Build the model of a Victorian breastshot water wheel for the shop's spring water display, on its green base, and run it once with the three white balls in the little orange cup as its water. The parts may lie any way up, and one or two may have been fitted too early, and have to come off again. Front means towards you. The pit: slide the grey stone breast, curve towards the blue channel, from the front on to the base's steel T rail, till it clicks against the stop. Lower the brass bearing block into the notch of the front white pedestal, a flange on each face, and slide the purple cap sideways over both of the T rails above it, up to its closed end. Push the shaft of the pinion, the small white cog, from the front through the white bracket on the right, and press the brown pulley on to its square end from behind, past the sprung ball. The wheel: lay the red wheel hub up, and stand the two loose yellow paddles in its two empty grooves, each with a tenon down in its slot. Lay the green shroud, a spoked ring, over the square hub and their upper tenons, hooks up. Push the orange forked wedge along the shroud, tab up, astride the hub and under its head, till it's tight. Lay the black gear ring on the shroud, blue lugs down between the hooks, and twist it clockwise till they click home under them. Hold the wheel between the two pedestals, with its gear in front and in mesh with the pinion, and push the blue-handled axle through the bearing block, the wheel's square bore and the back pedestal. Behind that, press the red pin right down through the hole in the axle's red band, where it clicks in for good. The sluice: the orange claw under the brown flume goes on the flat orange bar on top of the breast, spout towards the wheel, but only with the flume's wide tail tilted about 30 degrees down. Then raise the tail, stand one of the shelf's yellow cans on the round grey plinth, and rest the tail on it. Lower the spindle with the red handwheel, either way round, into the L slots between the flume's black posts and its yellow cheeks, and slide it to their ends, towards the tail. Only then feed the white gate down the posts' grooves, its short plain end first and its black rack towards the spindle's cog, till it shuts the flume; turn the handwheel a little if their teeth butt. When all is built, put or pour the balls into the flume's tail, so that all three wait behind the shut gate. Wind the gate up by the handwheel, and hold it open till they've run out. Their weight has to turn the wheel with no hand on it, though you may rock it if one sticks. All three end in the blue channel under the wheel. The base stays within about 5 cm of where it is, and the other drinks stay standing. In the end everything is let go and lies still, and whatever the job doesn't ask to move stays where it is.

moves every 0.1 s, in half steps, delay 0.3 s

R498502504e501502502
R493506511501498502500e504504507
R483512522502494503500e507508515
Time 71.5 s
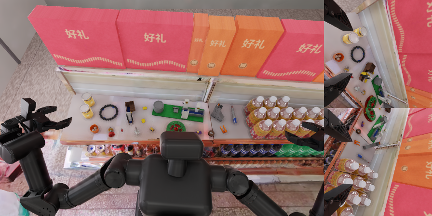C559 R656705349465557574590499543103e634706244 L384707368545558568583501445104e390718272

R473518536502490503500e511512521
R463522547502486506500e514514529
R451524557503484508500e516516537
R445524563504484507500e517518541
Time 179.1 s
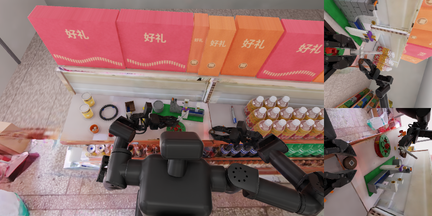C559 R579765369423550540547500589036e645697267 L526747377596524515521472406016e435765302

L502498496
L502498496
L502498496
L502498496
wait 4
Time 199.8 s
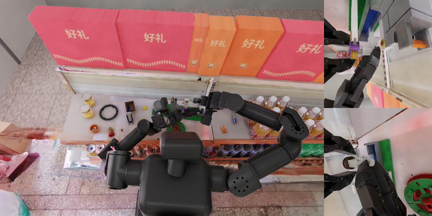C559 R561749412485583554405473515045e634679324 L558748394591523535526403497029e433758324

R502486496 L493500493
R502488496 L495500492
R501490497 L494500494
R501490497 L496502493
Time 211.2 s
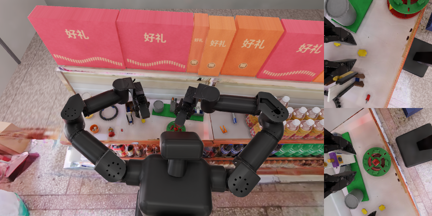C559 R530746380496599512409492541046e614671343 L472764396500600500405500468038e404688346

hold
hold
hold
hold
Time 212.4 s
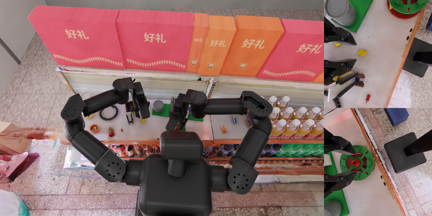C559 R525758373499600500410499543046e606678350 L472764396500600500405500468038e404688346

R500514500
R502512499
R503512501
R503512501
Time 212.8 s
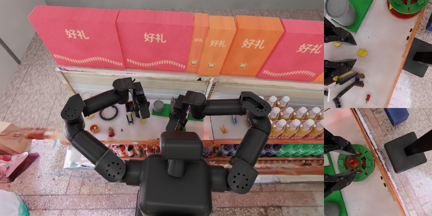C559 R525761373499600500410499543046e606679350 L472764396500600500405500468038e404688346

R502512499
R500510500
R500510500
R501512502
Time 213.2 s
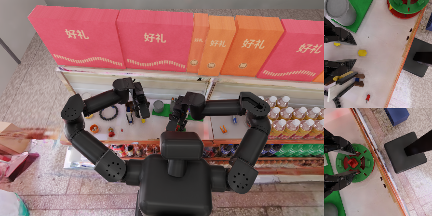C559 R525763373499600500410499543046e606680350 L472764396500600500405500468038e404688346

R503512501
R503512501
R500512500
R500510500
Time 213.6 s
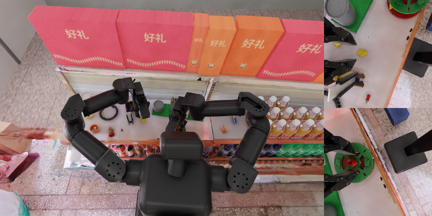C559 R525764373499600500410499543046e605681351 L472764396500600500405500468038e404688346

R503506501502502499483
R503504501502502499483
R502502499500500500487
R502502499500500500490
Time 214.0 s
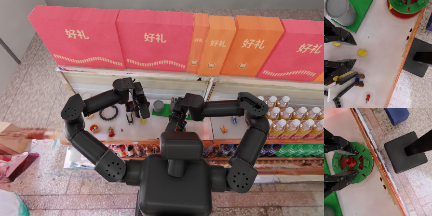C559 R525766373499600500410500544044e605681351 L472764396500600500405500468038e404688346

R502502499500500500490
R502502499500500500490
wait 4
R500496500
R500488500
R500480500
R499474503
R499438503
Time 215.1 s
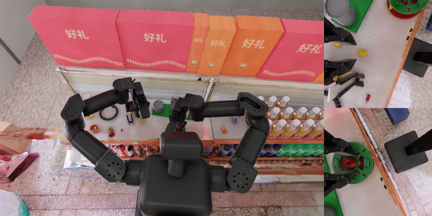C559 R525766373500600500410500544040e605681351 L472764396500600500405500468038e404688346

R498402501
R494428509
R494472509
R499496503
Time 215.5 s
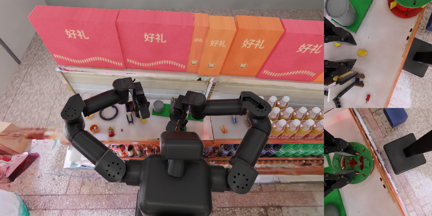C559 R526758372501600499410501544040e606678350 L472764396500600500405500468038e404688346

R498496501
R498496501
R498496501
R499496503
R499496503
R498496501
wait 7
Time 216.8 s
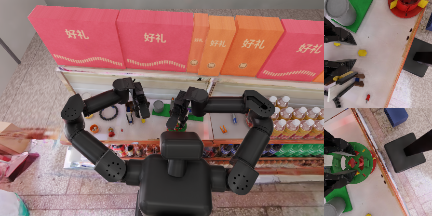C559 R525752373500600500410500544040e607675348 L472764396500600500405500468038e404688346

R528500506502500499490e519496488
R585502515502502496490e560492460
R628506516504504495490e587492436
R611506508502504496490e574494441
R552504500e533498470
R512502500
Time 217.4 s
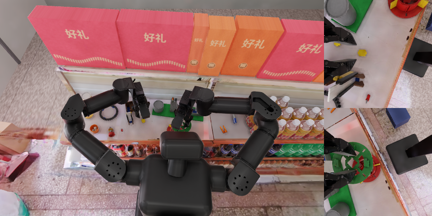C559 R535751375501600502410500544040e613674345 L472764396500600500405500468038e404688346

hold
hold
hold
R528524506e516506488
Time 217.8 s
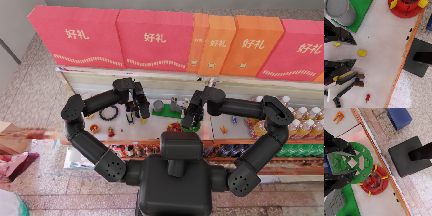C559 R545752375502600502411501545040e622674337 L472764396500600500405500468038e404688346

R587570514499500503490e547520458
R637608499495502503490e571534432
R622596480490504504490e559532439
R558548483492502503490e526516470
R515510498
hold
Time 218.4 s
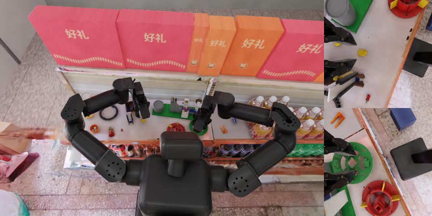C559 R562766376500600502410499543040e629677330 L472764396500600500405500468038e404688346

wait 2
R501502502
R501506502
R500510500
R501508497
R502508499
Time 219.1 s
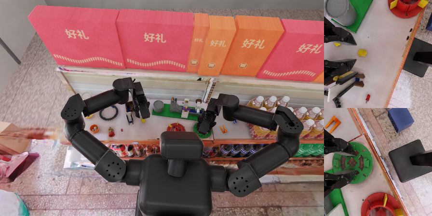C559 R567770375499600500410499544040e632679327 L472764396500600500405500468038e404688346

R500510500
R502510499
R502508499
R502508499
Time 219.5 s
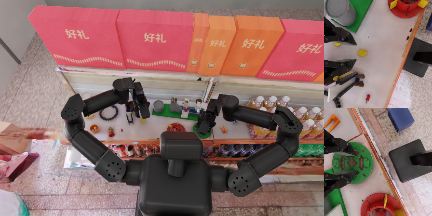C559 R567771375499600500410499544040e632679327 L472764396500600500405500468038e404688346

R502510499
R501510497
R501508497
R500500500
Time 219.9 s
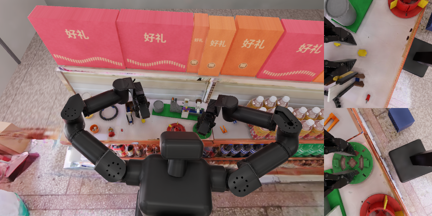C559 R567773375499600500410499544040e632680328 L472764396500600500405500468038e404688346

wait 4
R500500500500500500514
R500500500500500500510
R500500500500500500507
hold
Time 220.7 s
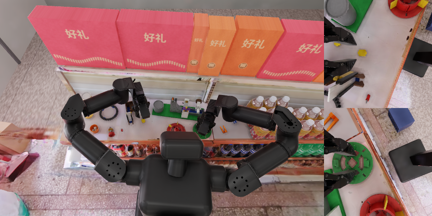C559 R567773375499600500410499544040e632680328 L472764396500600500405500468038e404688346

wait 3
R500480500
R500460500
R498468504
R499488503
